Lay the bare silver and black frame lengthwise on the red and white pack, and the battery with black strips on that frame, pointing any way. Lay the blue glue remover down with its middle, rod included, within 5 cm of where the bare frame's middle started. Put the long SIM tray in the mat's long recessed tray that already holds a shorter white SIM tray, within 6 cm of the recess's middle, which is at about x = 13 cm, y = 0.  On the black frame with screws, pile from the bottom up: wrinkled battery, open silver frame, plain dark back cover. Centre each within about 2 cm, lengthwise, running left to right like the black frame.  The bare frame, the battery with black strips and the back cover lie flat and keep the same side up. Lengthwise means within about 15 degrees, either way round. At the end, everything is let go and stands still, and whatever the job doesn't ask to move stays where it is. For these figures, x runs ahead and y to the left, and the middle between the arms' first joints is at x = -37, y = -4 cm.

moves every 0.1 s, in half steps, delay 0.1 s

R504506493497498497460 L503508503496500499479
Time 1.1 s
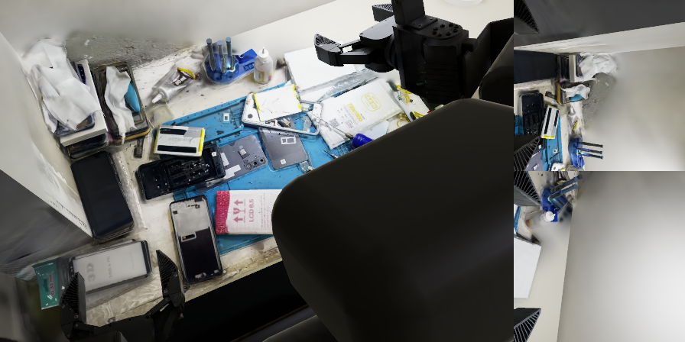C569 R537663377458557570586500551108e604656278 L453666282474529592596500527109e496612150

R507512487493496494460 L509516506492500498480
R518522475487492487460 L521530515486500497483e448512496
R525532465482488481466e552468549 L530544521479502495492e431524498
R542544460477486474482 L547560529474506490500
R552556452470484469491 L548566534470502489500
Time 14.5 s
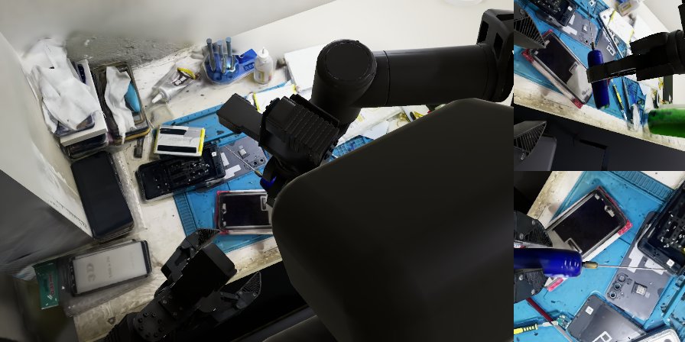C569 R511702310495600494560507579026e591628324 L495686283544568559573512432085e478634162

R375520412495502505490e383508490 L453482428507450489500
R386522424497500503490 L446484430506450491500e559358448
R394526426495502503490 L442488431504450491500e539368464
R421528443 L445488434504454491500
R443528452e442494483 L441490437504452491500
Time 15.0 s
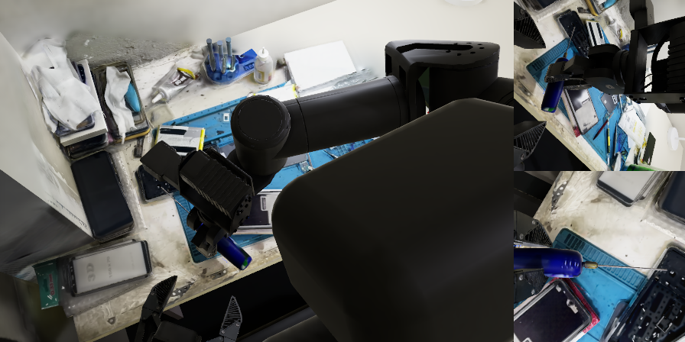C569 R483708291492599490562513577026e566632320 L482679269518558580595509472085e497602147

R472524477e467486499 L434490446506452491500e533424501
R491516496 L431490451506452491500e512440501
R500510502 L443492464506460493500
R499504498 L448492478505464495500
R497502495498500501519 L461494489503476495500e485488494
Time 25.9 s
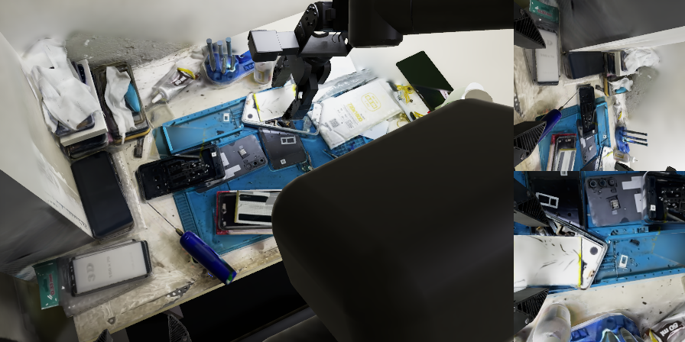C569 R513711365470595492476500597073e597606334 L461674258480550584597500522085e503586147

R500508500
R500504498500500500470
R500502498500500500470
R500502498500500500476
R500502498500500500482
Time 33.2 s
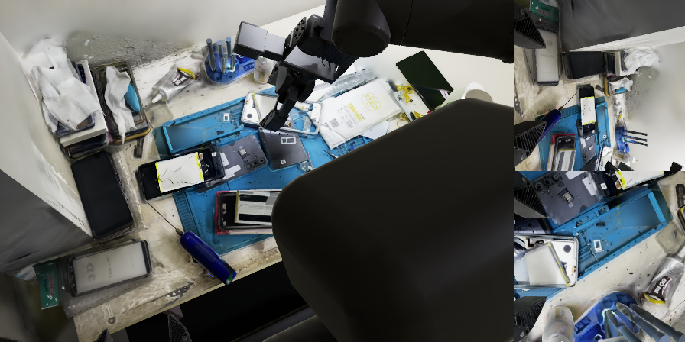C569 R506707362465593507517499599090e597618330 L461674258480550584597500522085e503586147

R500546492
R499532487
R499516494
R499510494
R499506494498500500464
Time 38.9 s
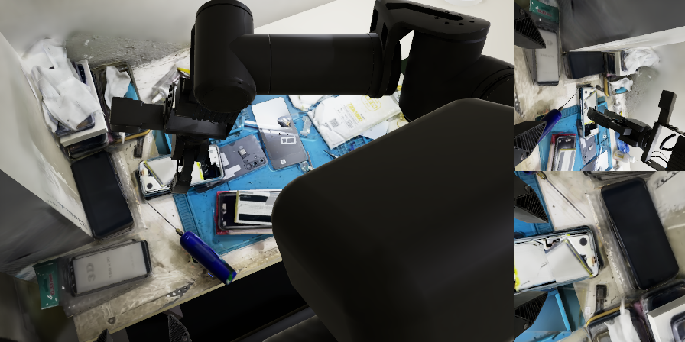C569 R466706329470595497501503600071e557623322 L461674258480550584597500522085e503586147

R558492515488550491474e520544476
R555496509485550493487e518542475
R563500523490552490494
R565504519488552489500
R561506510486552491500
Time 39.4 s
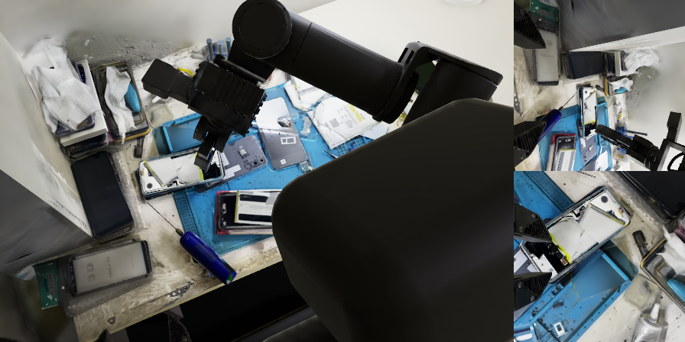C569 R481704335479598503544507589037e562634316 L461674258480550584597500522085e503586147

R564510517488552489500e559518503
R567510520491550488500e569508514
R574510527495548485500
R567510522493548488500
R566512517491548488500
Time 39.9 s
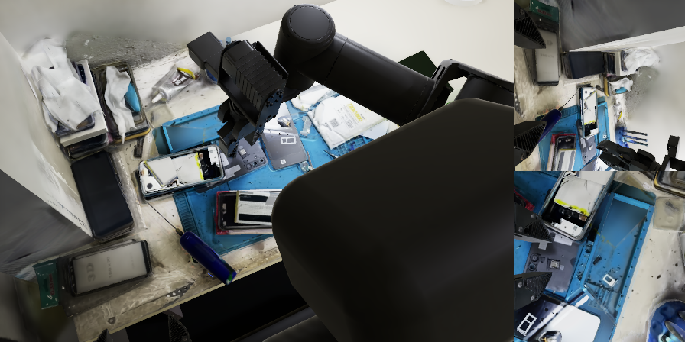C569 R496705338489599500580508559037e574639315 L461674258480550584597500522085e503586147

R570510524495548487500e571474531
R568510526495546487500
R566510525495546487500
R555510519494540488500
R548510515496532491500
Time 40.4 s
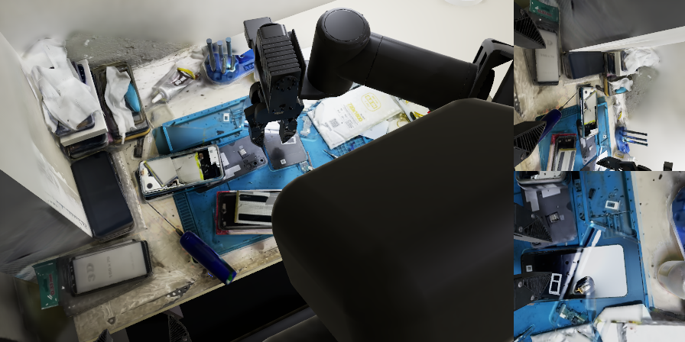C569 R512708343499600495598502520037e588636318 L461674258480550584597500522085e503586147

R534508514497522493500
R524506510499516496500
R511502505499508498500e511482513
R506500501e507482514
R504498507
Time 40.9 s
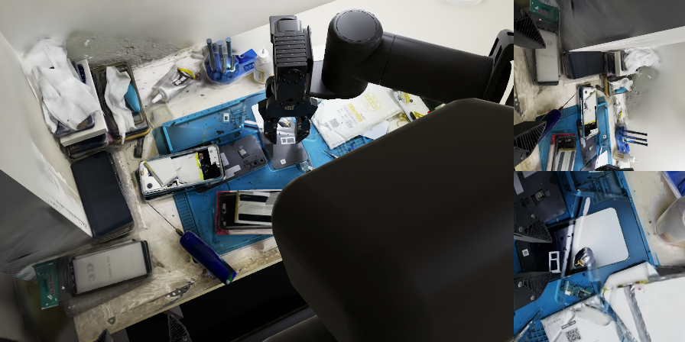C569 R517709345502600492600498504037e592634320 L461674258480550584597500522085e503586147

R503498505
hold
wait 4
R500516500500496500500
R498532500500492500500
R500532498
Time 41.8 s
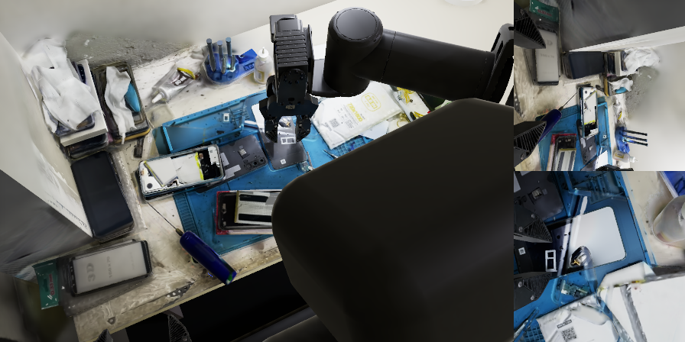C569 R518710345502600493600498505037e593633321 L461674258480550584597500522085e503586147

R497524495e496482516
R499512498e500476518
R507504506
R503502503502500499483
R502502500500500500483
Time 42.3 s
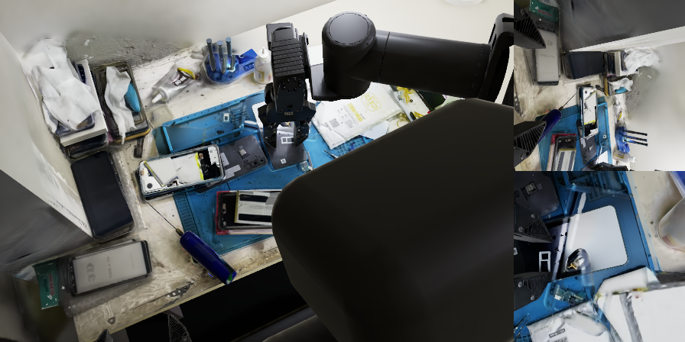C569 R517715345502600493600498508035e591630323 L461674258480550584597500522085e503586147

R504502501500500498486
R506504499500500498493
R504504499500500498493
R502504499500500500493
R502488499
R502474499
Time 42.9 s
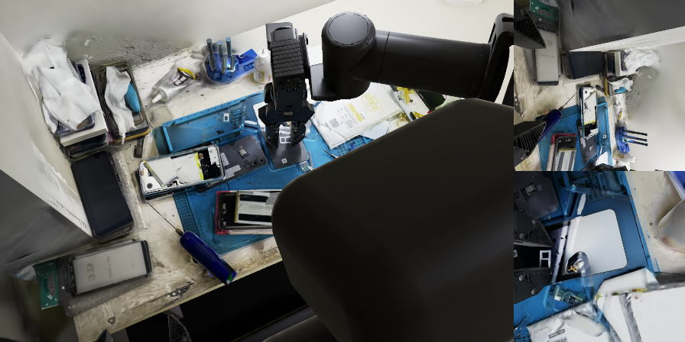C569 R517714345502600494600498508027e592629324 L461674258480550584597500522085e503586147

R498452500e511466523
R493436503e512454529
R495454511
R495482505
R496496499
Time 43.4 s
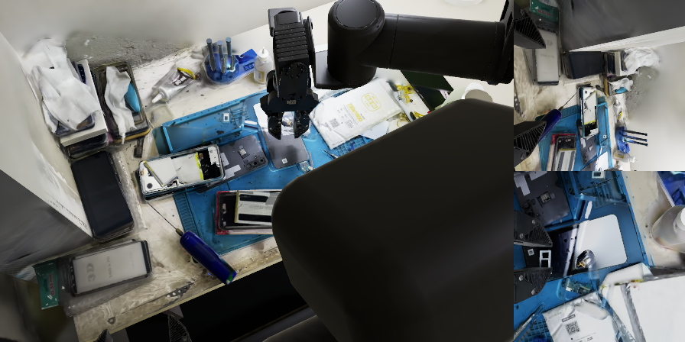C569 R518705345502600493600498507027e594624327 L461674258480550584597500522085e503586147

R496496499
R496496499
R496496499
R498496501
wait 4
R481496504504500501490
R464492506506498501490
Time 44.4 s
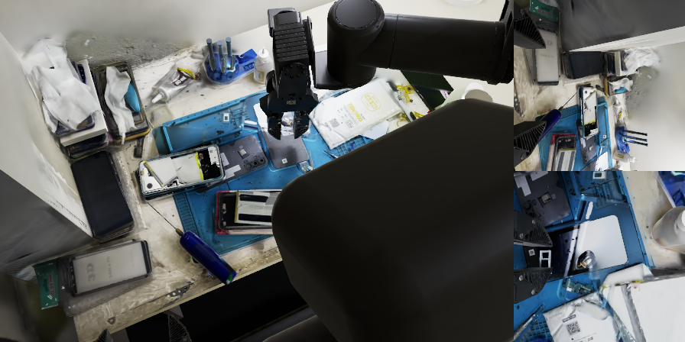C569 R518705345502600494600498508027e593624327 L461674258480550584597500522085e503586147

R430492509512494503504
R409496514518492502500e425482515
R382506514519490504490e399480510
R372510522524488503490
R379522517524490503504
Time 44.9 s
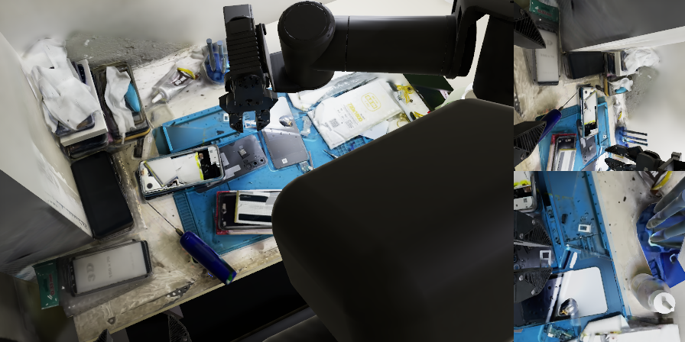C569 R497705350500600508599499513027e578622328 L461674258480550584597500522085e503586147

R391530512521490505500
R426536510514494503490
R452536505510496500490
R479528503506496499504
R491522496
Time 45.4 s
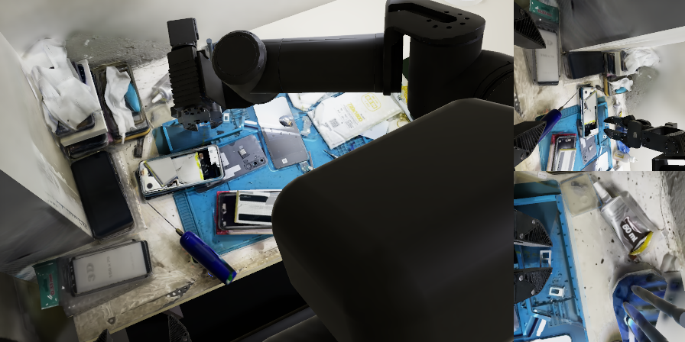C569 R476712353496598522598500518027e557622323 L461674258480550584597500522085e503586147

R500514498500500500490
R501510496
R499506496500500500515
R499504496500498500515
R497504495500498500512e495492503
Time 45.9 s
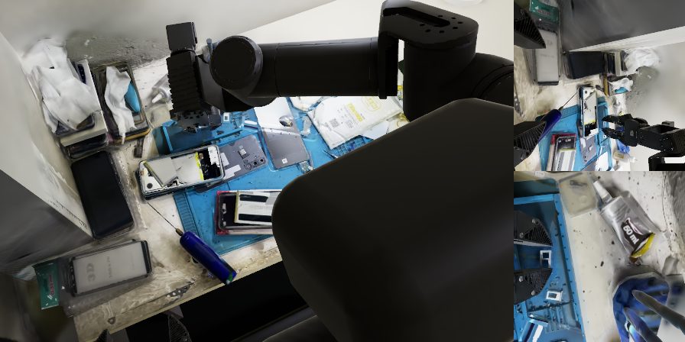C569 R476713354496597522598500518032e556623322 L461674258480550584597500522085e503586147

R497504495500498500505e495492503
hold
hold
hold
hold
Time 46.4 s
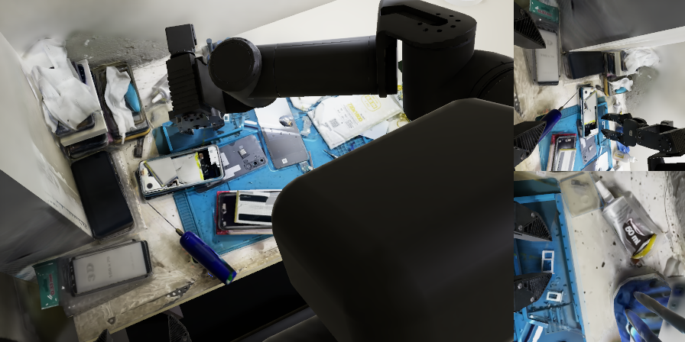C569 R476714353496597522598500519039e556622323 L461674258480550584597500522085e503586147

hold
hold
hold
R500488500
R500476500
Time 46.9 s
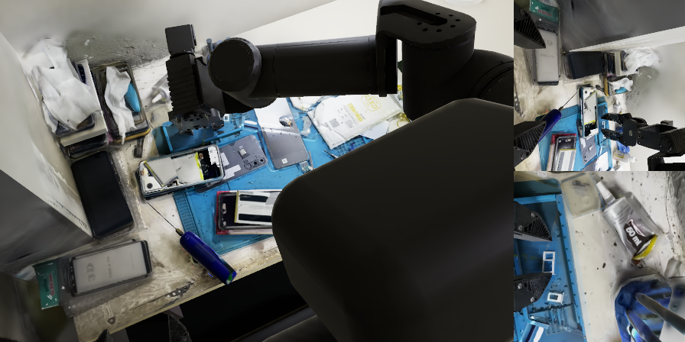C569 R476714353495597522598500519039e557622323 L461674258480550584597500522085e503586147

R523462507502500500500
R546454513506498501500
R580466518508494502540
R602478519510492502540
R616498521510492502534
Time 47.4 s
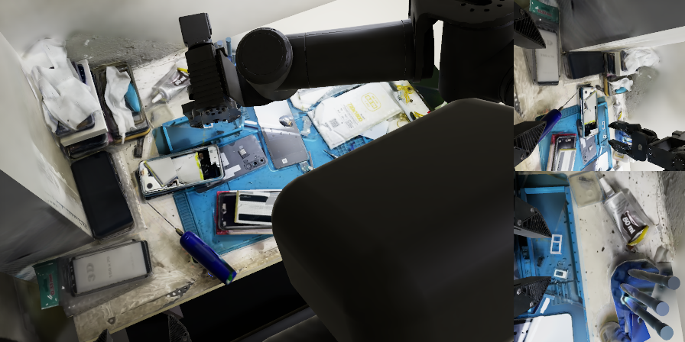C569 R483706353493597525597501523048e567620328 L461674258480550584597500522085e503586147

R616514514508492502516
R598524510506492499506
R580524508506494499500
R553520502
R539518501
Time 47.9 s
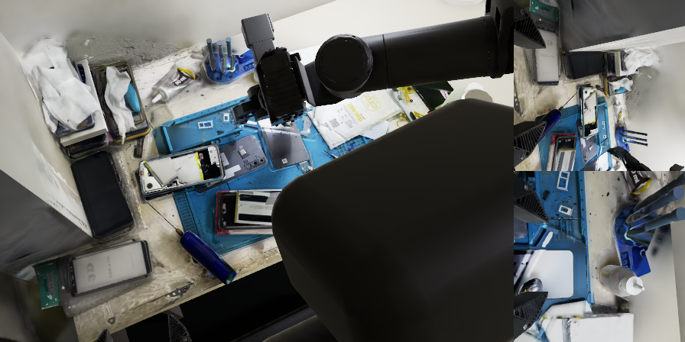C569 R508708358489594532595501530081e593619330 L461674258480550584597500522085e503586147

R518508502
R510504502
R506502501
R506502501
R506502501
R504502501
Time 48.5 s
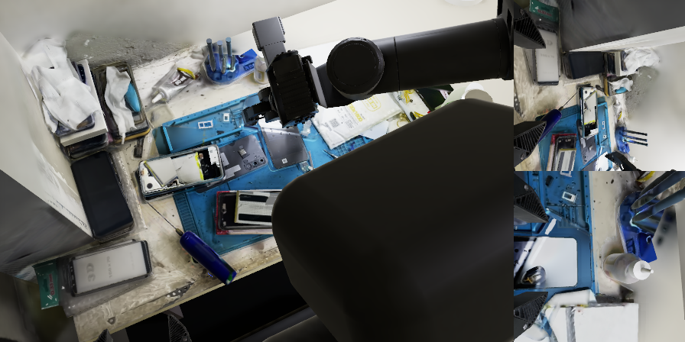C569 R511709358489594532595501530081e596619329 L461674258480550584597500522085e503586147

hold
hold
R502522500500498500500
R500542498
R503542495
R497528493
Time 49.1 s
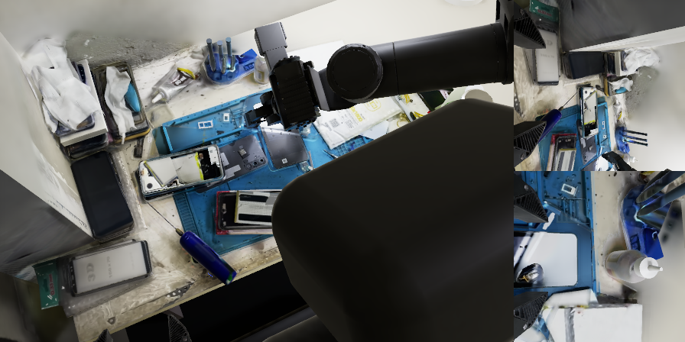C569 R512714358489594532595500531081e596620329 L461674258480550584597500522085e503586147

R496514499
R496508499
R498504500
hold
R498502500500500500483
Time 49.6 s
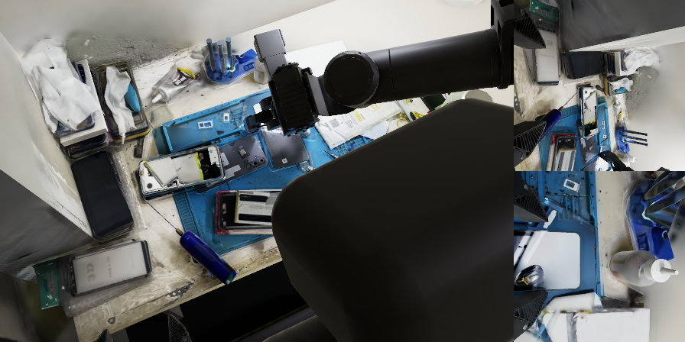C569 R512717358489594532595500531082e595621328 L461674258480550584597500522085e503586147

R498502500500500500483
R497502497500500500485
R497502495500500500490
R501504496500500500494
R501504496500500500494
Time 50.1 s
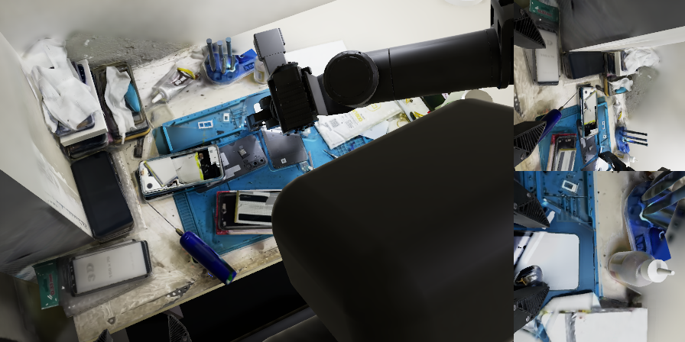C569 R511716358489594533595500530071e595621328 L461674258480550584597500522085e503586147

R501504496498500500494
R501490496498500500504
R501476496
R500452500
R496432507
